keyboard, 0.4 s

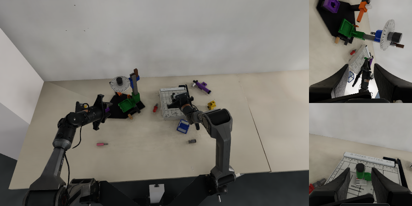R 129 938 630, -33 38 86, 93 1 36, 37. L -216 750 433, 41 65 64, 23 -76 61, 44. Camera 992, 0 85 53, 100 0 0

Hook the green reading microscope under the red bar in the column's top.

R> a5 f5 w10 L> s1
